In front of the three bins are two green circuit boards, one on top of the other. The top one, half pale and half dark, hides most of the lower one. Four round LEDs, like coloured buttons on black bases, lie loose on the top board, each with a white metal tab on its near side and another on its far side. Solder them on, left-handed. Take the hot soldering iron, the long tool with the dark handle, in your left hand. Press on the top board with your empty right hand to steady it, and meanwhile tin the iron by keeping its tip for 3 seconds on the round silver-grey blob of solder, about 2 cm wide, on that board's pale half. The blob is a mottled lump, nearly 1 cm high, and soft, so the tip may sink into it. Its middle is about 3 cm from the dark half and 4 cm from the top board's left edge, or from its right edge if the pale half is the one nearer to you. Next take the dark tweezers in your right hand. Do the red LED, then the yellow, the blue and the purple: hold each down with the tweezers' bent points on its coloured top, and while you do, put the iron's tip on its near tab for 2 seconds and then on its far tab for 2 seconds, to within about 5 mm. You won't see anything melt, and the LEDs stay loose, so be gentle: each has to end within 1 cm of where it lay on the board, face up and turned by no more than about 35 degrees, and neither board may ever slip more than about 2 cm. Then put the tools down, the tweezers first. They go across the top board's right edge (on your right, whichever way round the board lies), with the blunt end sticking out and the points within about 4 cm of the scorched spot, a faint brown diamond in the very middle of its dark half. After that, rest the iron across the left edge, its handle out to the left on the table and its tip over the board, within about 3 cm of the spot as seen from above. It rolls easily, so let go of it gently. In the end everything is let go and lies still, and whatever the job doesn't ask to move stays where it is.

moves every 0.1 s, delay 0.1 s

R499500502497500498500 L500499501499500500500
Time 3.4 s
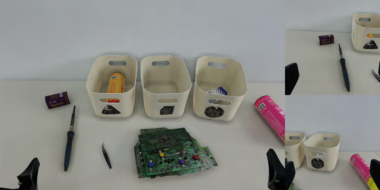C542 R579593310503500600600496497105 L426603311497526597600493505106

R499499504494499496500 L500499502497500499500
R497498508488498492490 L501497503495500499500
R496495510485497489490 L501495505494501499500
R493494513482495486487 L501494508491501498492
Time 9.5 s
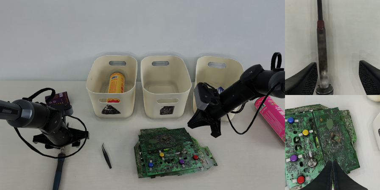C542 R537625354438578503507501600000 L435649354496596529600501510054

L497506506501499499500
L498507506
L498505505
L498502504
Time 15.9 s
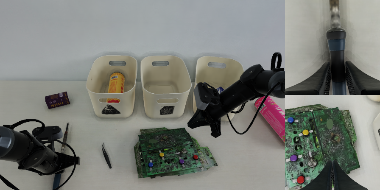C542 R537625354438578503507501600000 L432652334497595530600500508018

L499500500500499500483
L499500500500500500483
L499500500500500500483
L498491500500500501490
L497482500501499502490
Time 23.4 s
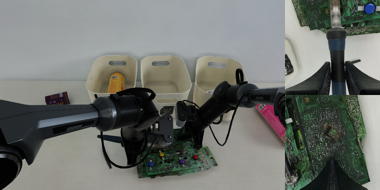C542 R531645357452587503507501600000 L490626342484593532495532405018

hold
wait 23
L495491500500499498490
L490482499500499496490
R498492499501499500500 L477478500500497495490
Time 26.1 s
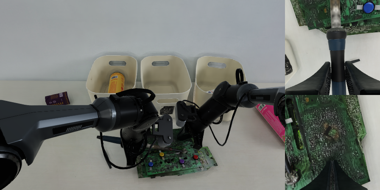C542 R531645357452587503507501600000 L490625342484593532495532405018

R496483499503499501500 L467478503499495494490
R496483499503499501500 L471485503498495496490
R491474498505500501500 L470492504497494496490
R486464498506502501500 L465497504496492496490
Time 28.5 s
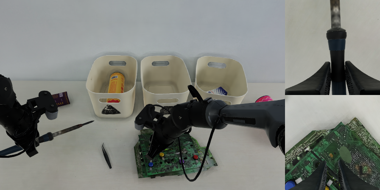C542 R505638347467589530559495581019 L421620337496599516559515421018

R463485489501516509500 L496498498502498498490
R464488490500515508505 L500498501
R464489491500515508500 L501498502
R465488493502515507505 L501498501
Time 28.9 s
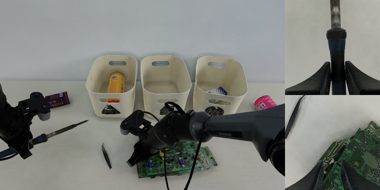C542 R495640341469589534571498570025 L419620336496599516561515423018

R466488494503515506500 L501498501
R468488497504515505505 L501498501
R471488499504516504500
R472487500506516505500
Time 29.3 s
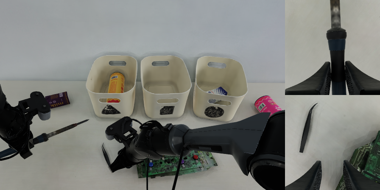C542 R485642338472587541581498559031 L420620336497599517561515422018

R474485501507516506500
R480483503506512506500
R482481505506510506505
R484481505506509506505
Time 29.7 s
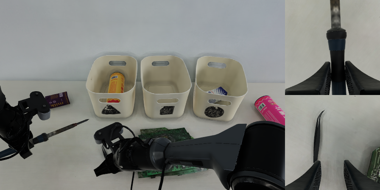C542 R478643337475584548587498550033 L420620336497599517561515422018

R485480506506509506500
R486480505506508506500
R487480505505507505500
R488480505505506505500
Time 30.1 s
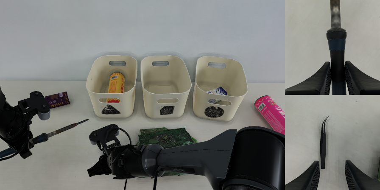C542 R475643337475581553590499544035 L420620336497599517561515422018

R488480505505506506500
R488479505505506506500
R491479506504505505500
R494480506503504504500
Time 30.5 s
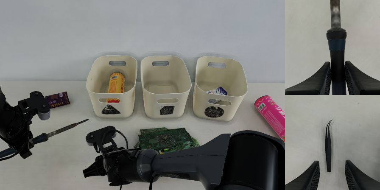C542 R473643336475579556591500541035 L420620336497599517561515422018

R496480507503503503500
R496481507503503503500
R496481506503503503500
R496481506503503503500
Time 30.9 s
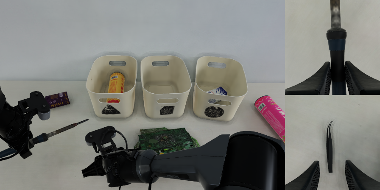C542 R473642337475579557592500540035 L420620336497599517561515422018

R496483505502502502500
R497486503
R498491501
R500496500
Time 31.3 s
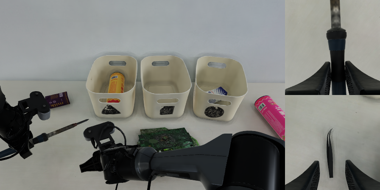C542 R472638338475577559592501538035 L420620336497599517561515422018

hold
hold
hold
hold
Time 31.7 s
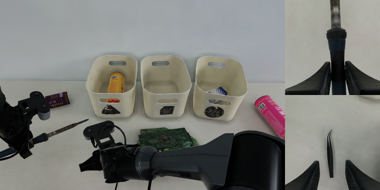C542 R472638338475577559592501538035 L420620336497599517561515422018

R497509504499500500500
R495518507497500499500
R495518506497500499500
R497522506496500498500
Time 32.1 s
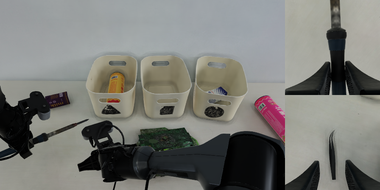C542 R470640339475578558592501538035 L420620336497599517561515422018

R498522507496500498500
R498521507497499498500
R498520506497499498500
R498516504
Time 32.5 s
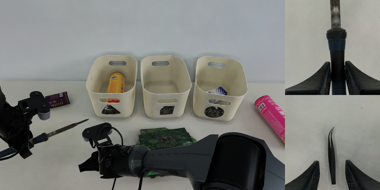C542 R470646341477580555592500538035 L420620336497598517561515422018

R498513504
R498513504
R497513504498500501500
R497513504
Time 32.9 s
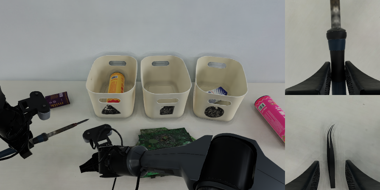C542 R469649342478581554592500538035 L420620336497598517561515422018

R497513504498499500500
R498510503
R498508502
R499506502
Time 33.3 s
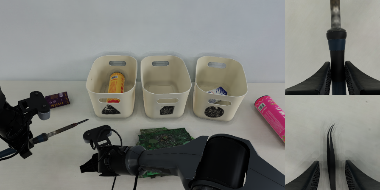C542 R469650342478582553592500538035 L420620336497598517561515422018

R499505501
R499505501
R499505501
R499504501
R499503501
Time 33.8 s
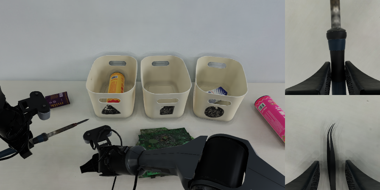C542 R469652342478582553592500539035 L420620336497598517561515422018

hold
hold
hold
hold
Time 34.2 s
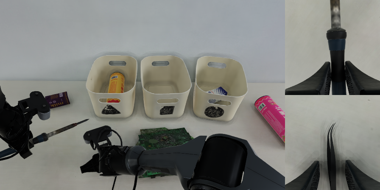C542 R469652343478582552592500539035 L420620336497598517561515422018

hold
R500500500500500500465
R500500500500500500465
R501500500500500500480
R501501499500500500495
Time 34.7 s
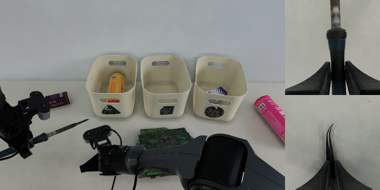C542 R468651343477582553592501539006 L420620336497598517561515422018

R501501499500500500495
R502501499500501500495
R502491499501500501495
R501479499501500503495
R502466499502500504495
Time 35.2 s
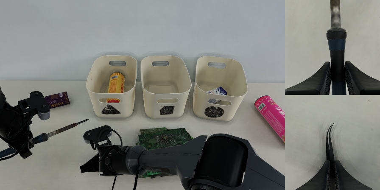C542 R469651342477582552592501539006 L420620336497598517561515422018

R502454500503499506495
R502460500503500505495
R514468503501499500495
R526474505499498496495
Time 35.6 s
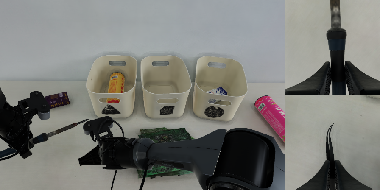C542 R470638342472579555592505540006 L420620336497598517561515422018

R531478506498498494495
R537483506497497493495
R542488505495495491495
R543493504494494490495
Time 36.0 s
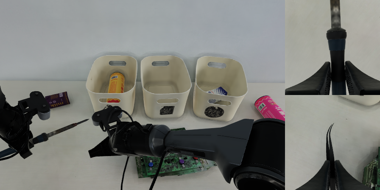C542 R480632344475583550590501544006 L420620336497598517561515422018

R544493501493493490495
R544493497492491490495
R538493495492492492495
R537492492492490494495 L508500503499503501490
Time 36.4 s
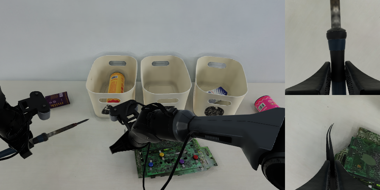C542 R493631345479588542586496550006 L420620336497598517561515422018

R539492490491489495495 L516500506498505502490
R532493491493490496495 L516501505498506502490
R532494491493490496495 L524503505496508504490
R533494491493489496495 L532504505495510506490
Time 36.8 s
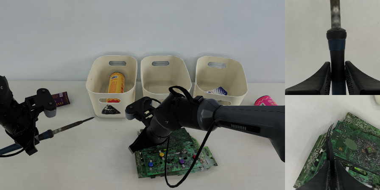C542 R505629342479593531580497560006 L425619339497598518556517419018

R535494491493488497495 L536504506496511507490
R536495491494488497495 L538503505497511508490
R538496492495487497495 L539503504497512508490
R539497492495487497495 L540502504498512509490
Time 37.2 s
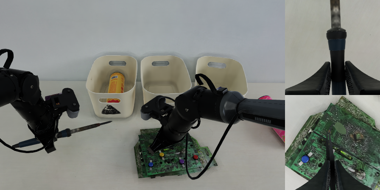C542 R517627340479595522571499570006 L439618342492598518543520412018

R528497493496490498495 L528503502498508507490
R529499493496491497495 L528503500499508507490
R534500492495490496495 L531502498499509507490
R542500492495489496495 L538501498500510508490
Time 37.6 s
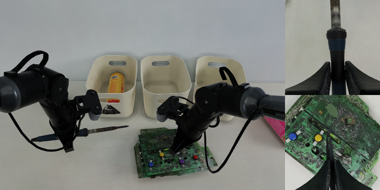C542 R528627339480597516563500578006 L451618343488597520531523408018

R532500492496491497495 L529502498500507506490
R531500490496491498495 L529502496501507506490
R534500488495490498495 L532501495502508507490
R539500485494488498495 L538500494503510507490
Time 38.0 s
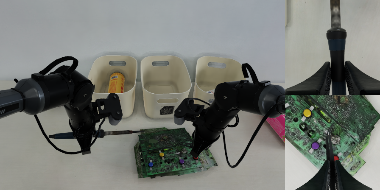C542 R540627337481598511555501584006 L462618342486596524520526406018

R529500487495490498495 L528501495502507506490
R522501487496492499495 L527501493502507505490
R519502488496493500495 L530501491503507506490
R519504486496492501495 L537500490505509506490
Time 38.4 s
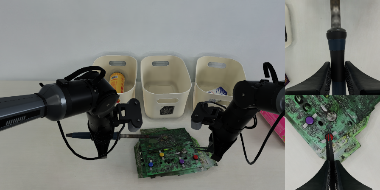C542 R549628335482598506547503588006 L473617341486595529511530405018

R514503488496494501495 L527500492504507505490
R506506491497496501495 L526500490504506504490
R500509493 L528500489505506504490
R498511495 L530500488505507504490
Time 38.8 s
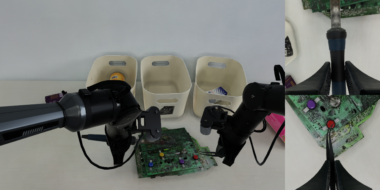C542 R553630332482598502542506591006 L484617337486593535502535406018

R498510496 L522501491504505504490
R498506498 L517504493503504504490
R498503499 L514506495503503504490
R498502498 L513507495503503504490
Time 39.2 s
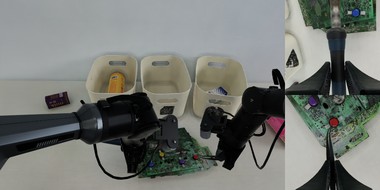C542 R554632331481598501542507591006 L494617333488591540494539408018

R498502498 L510506496503502503490
R498502498 L507507498503501503490
R498501499 L505508500503501503490
L504509501503501503490
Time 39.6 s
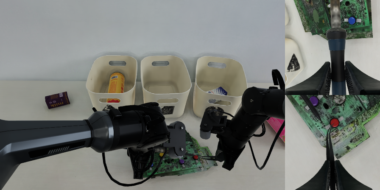C542 R553632331481598501542507591006 L496619332486590542492541409018

L504508501502501503490
L504509501502501502490
L504509501
L503507501
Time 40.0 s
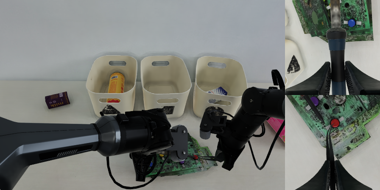C542 R553632331481598501542508591006 L498621333486589543491542410018

L501505500
L500503500
L500503500
L500503500
L500503500
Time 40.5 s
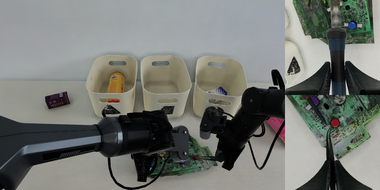C542 R553632331481598501542508591006 L498621333486589544491543410018

L499503500
L499502499
hold
hold
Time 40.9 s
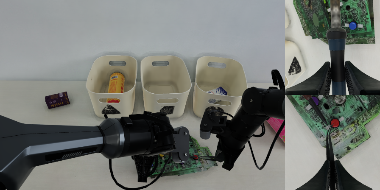C542 R553632331481598501542508591006 L498622333485588545490544411018

hold
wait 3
R500501500 L502500500
R500502501 L504500500
R501505501 L504502500
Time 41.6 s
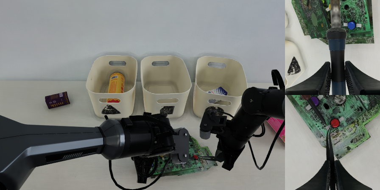C542 R553632331481598500542508590006 L498622332485588544490543410018

R501507501 L505502501
R500508501 L504503502
R501508500 L504504502
R501508499 L504504502
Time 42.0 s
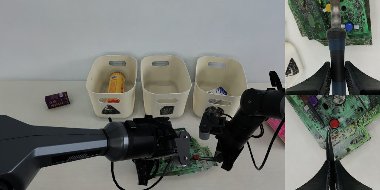C542 R553634331481598500542508591006 L499624332484588544489543410018

R501506499 L502505501
R501505500 L501504501
R501504499 L500504500
R501503499 L500502500
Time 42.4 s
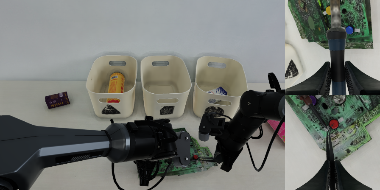C542 R553635332481598501541507591006 L499626333485588544490543410018

R501503499
R501503498
R501503498
R501503498
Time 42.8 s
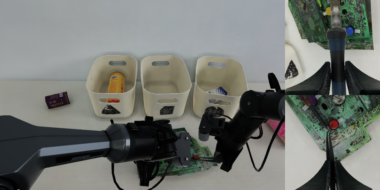C542 R553635332480598501541507591006 L499626333485588545490543410018

R501503498
R501502498
R501502498
R501502499
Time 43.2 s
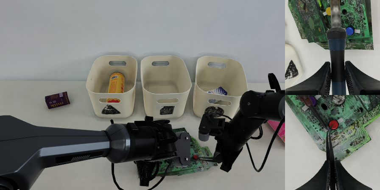C542 R553635332480598502542507591006 L499626333485588545490543410018

R501502499
R501502498
R501502498
R501502499
R501501499
R501501499
R501501499
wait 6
L499497500
L499493500
L493489503499499500490
L490486506498499499490
L488487511498498498490
L488490514499497497490
L492492514500497496490
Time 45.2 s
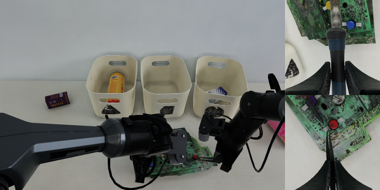C542 R553635332480598501542507591006 L496625335484589542488541409018

L496492512501498496490
L499492510501499497490
L504493508502499497490
L507493507502500497490
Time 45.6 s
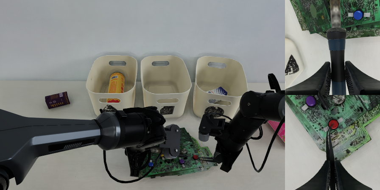C542 R553635332480598501542507591006 L493625337483589542489540409018

L510495507503500497490
L511496507503500498490
L510497507503500498490
L511496505503499497490
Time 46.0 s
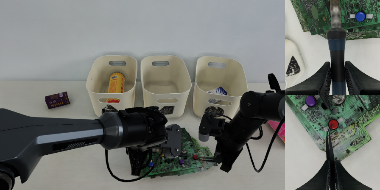C542 R553635332480598501542507591006 L495625338483589543488541410018

L509495504503499497490
L507495504502499497490
L506495504502499497490
L506495504502499497490
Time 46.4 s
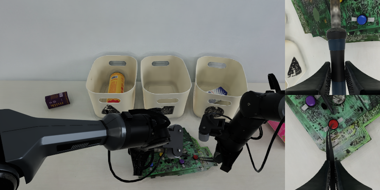C542 R553636332480598501542507591006 L496625338483589543488542410018

L506494503502499497490
L505495503
L504496502
L502497501
L501498500
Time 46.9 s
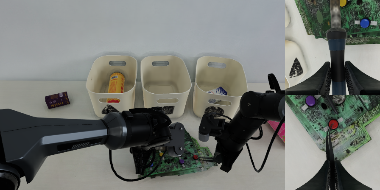C542 R553636332480598501542507591006 L497625339484588544490543410018

hold
hold
L503499501
L505499501
L506501501
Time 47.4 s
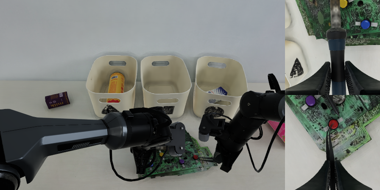C542 R553636332480598501542507591006 L498624339485588545490544411018

L504504500
L500507499
L499508499
L498507499
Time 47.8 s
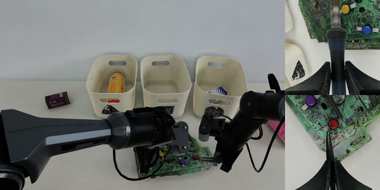C542 R553636332480598501542507591006 L499624339486588545490544411018

L498506499
L498505499
L498505499
L498505498
L498505499
